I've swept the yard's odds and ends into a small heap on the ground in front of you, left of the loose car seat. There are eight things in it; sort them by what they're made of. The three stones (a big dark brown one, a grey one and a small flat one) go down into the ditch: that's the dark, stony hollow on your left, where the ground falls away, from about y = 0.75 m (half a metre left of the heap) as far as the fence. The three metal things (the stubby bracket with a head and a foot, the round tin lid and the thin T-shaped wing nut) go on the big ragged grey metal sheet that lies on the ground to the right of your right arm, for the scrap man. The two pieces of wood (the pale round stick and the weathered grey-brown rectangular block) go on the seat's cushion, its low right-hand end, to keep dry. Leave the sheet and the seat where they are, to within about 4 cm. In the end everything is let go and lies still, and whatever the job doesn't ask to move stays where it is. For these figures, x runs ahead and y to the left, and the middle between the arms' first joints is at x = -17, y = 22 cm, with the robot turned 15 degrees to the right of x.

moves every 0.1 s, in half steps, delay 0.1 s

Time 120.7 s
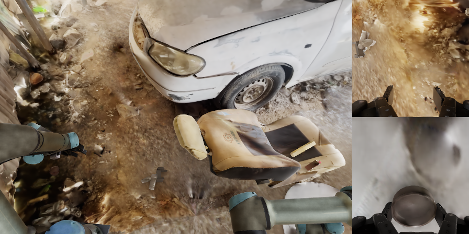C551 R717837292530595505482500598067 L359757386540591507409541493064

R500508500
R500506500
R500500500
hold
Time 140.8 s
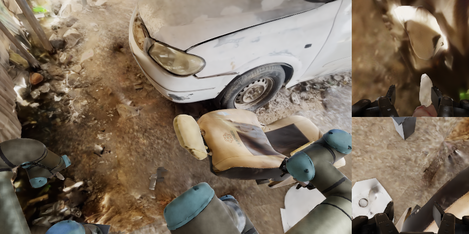C551 R620696321500600500430500571064 L290833390508598518437519425058

L584408498504528494500
L584408500504528494500
L584408498504528492500
L584408498504528492500
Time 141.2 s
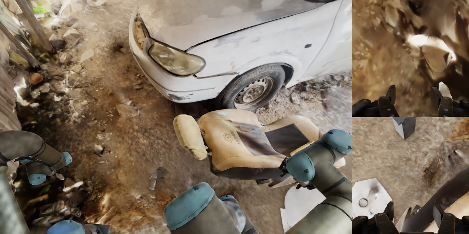C551 R620696321500600500430500571064 L305817389515597518426523437058

L584408498504526494500
L584408498504528494500
L584408496504528494500
L586408495502528492500
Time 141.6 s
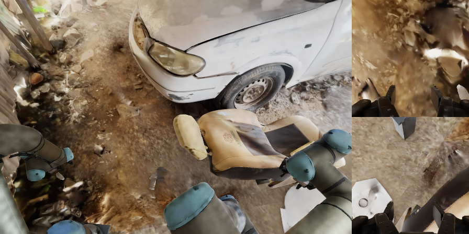C551 R620696321500600500430500571064 L320800389523596517417528452058

L586408495502526492500
L584408498504528492500
L584410498504528494500
L584410498504528494500
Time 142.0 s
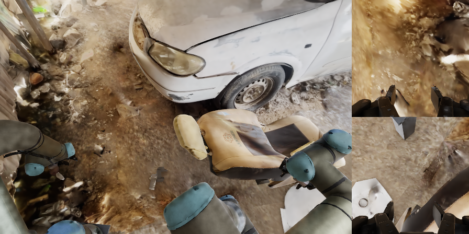C551 R620696321500600500430500571064 L336783388530594514412533467058

L586408495504526494500
L584408496504528492500
L584408496504528492500
L584410496504528492500
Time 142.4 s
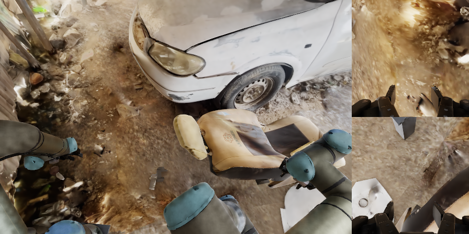C551 R620696321500600500430500571064 L351767387537593510409538483058

L554442495502516496500
L524476499500508498500
hold
hold
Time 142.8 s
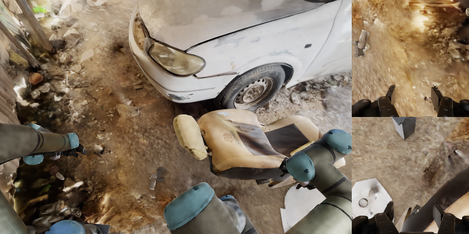C551 R620696321500600500430500571064 L360757386540591507409540493058

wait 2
R498500506
R499496520502496498500
R498492542504492494500
R495488564505488490500
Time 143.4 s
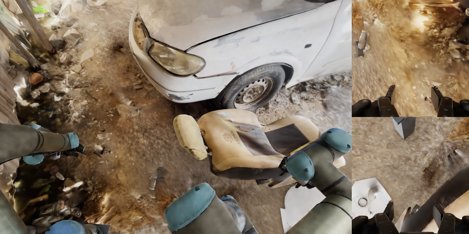C551 R620696323501600500429501571064 L360757386540591507409541493058

R489486587507486488500
R480482609509482487500
R465478630513478485500
R444476649515476485500
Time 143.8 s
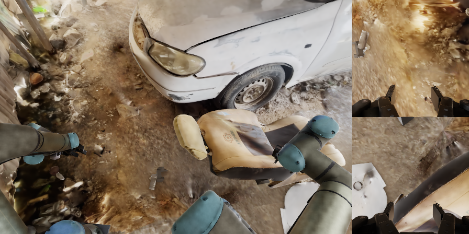C551 R617693339508599506423503563064 L360757386540591507409541493058

R419474665519474485500
R389472676523472487500
R357472680527470489500
R321472678530468492500
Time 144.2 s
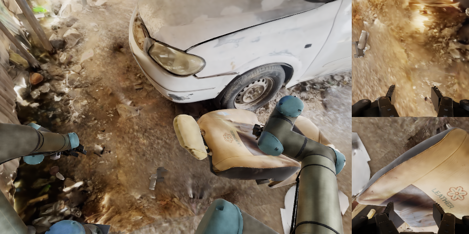C551 R601689370515597521413503550064 L360757386540591507409541493058

R287472667530468496500
R252472651532466500500
R220474627532466504500
R195476598533464510500
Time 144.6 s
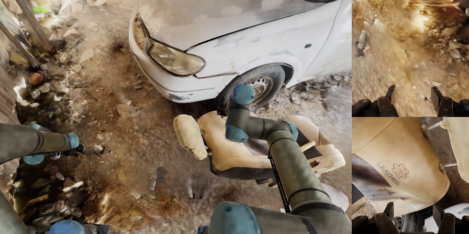C551 R561684399510590542405497531064 L360757386540591507409541493058

R300486551520478507500
R291488527519478511500
R258486509521474513500
R282488506517476513500
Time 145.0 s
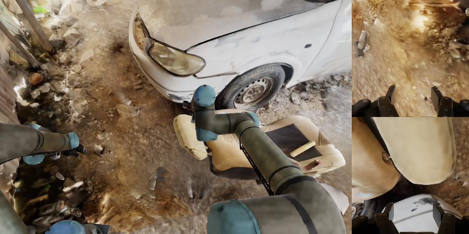C551 R519680410497583556402488513064 L360757386540591507409541493058

R291490481515478513500
R267488458515476517500
R292490459513478515500
R311492444511480515500
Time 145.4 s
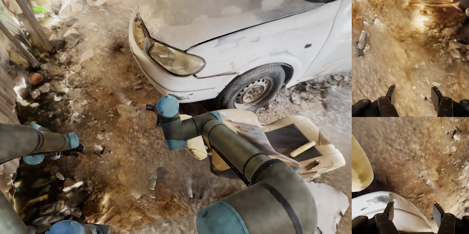C551 R475678406480575563403477495064 L360757386540591507409541493058

R302492424511478517500
R242492387513472523500
R280494383509476522500
R316496386507478520500
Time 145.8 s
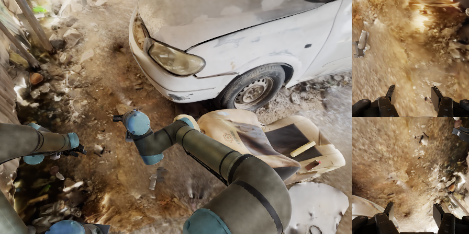C551 R437677391462567563408467480064 L360757386540591507409541493058

R356496399505482516500
R398498421503486512500
R437498451500492508500
R473500477
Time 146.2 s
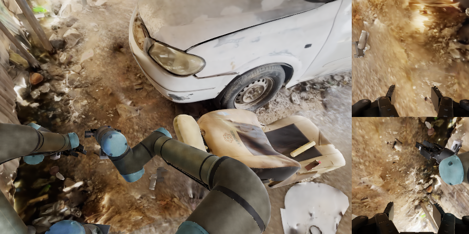C551 R412676374449561561414459469064 L360757386540591507409541493058

R492500494
hold
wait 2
R504534508496502496500
R517624525485508489500
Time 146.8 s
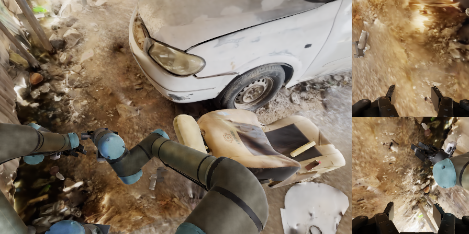C551 R410677373448561560415458469064 L360757386540591507409541493058

R546750546471516478500
R540702534475512483500
R568756528469516478500
R605820508458520472500
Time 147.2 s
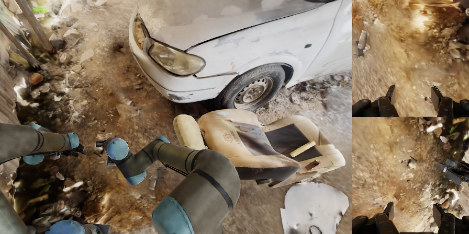C551 R416711378459574554409464480064 L360757386540591507409541493058

R598786507465520474500
R617780476463520474500
R641792448460522472500
R628756451465520476500
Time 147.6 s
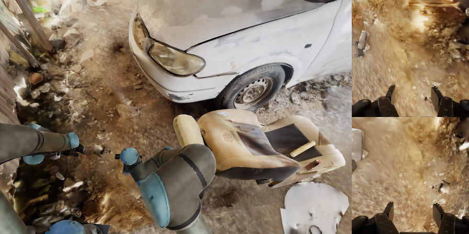C551 R435763377479590538403477499064 L360757386540591507409541493058

R617704438469516480500
R607670432473514481500
R608670428473514481500
R550572465487508491500
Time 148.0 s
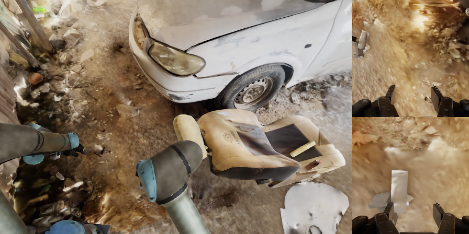C551 R458805365496598519401493513064 L360757386540591507409541493058

R514516491
hold
hold
hold
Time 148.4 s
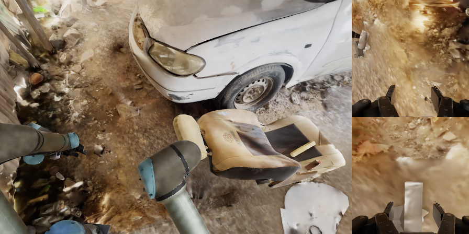C551 R462811362499599515401496516064 L360757386540591507409541493058

R500510504502500500492
R500520504502500500492
R500528504500500500492
R500526502
R500526504
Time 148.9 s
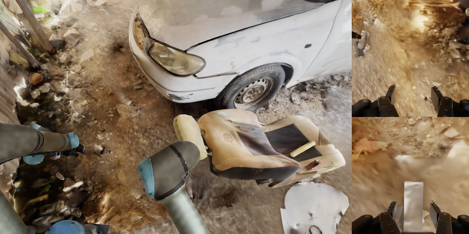C551 R462813363499599516401496516055 L360757386540591507409541493058

R500524502
R500518502
R500516500
R502516500
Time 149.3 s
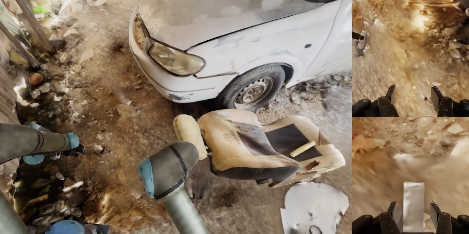C551 R462817364499599516401496516055 L360757386540591507409541493058

R502518500
R500516500
R500514500
R500512500
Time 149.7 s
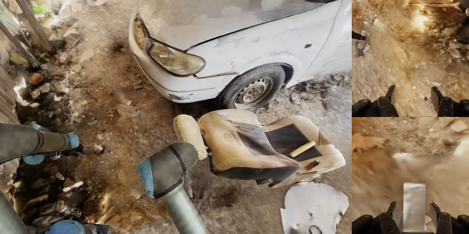C551 R462819364499599516401496516055 L360757386540591507409541493058

R500512500
R500510500
R500510500
R502510500
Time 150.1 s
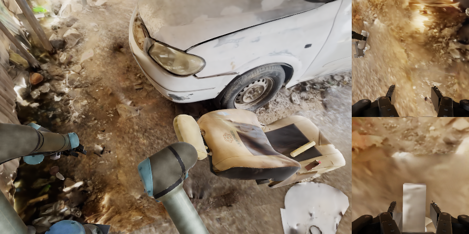C551 R462821365499599516401496516055 L360757386540591507409541493058

R502510500
R502508500
R500508500
R500508500
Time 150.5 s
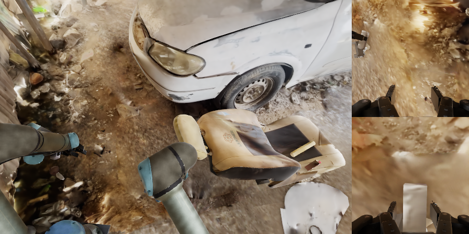C551 R462822365499599516401496516055 L360757386540591507409541493058

R500508498
R500508498
R500508498
R500508500
